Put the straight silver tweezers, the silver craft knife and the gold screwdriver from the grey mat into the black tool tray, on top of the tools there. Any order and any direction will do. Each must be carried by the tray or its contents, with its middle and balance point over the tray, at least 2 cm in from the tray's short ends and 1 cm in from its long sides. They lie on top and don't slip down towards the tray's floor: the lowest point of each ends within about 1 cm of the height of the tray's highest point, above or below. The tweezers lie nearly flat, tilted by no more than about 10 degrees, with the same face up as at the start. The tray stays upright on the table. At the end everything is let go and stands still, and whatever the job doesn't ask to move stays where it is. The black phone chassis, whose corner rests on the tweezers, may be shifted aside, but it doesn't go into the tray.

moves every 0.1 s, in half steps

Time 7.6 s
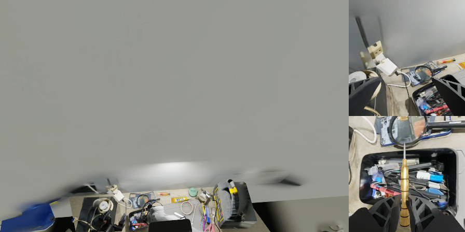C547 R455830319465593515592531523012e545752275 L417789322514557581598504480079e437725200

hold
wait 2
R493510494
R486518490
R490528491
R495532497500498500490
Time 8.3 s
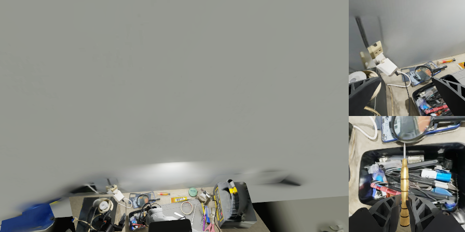C547 R452834318465593515592531524012e543752275 L417789322514557581598504480079e437725200

R500528500
R501518502
R499506502
hold
R504504499
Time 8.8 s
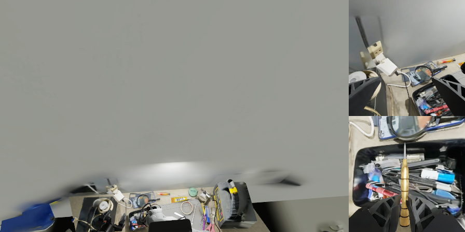C547 R452837318465592514592531524012e542752276 L417789322514557581598504480079e437725200

R504504499
R504502501
R504502501
R502502499
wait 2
R502502501501500498514
R502502501501500498509
R502502501500500500507
R496496501
R496496501
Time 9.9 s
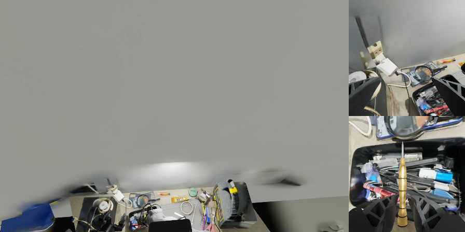C547 R453837318466593515592530524021e542752276 L417789322514557581598504480079e437725200

hold
R498484499
R498470499
R520452503501504498500
R540438506501508496500
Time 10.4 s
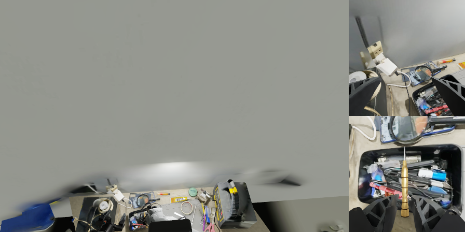C547 R455830318467593516593529523021e545752274 L417789322514557581598504480079e437725200

R577456512502516492500
R609482516503522490500
R630504518504526486500
R630504518504526486500
R628510517502524486500
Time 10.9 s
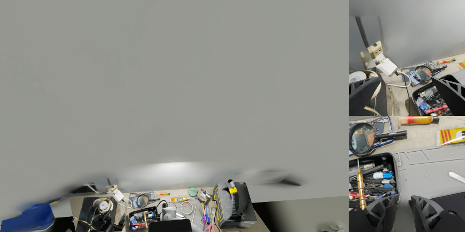C547 R483827322481595524598519505021e560752265 L417789322514557581598504480079e437725200

R628516517502524486500
R628522517502524486500
R628526517499524487500
R627530519500524485500
R627532519500524485500
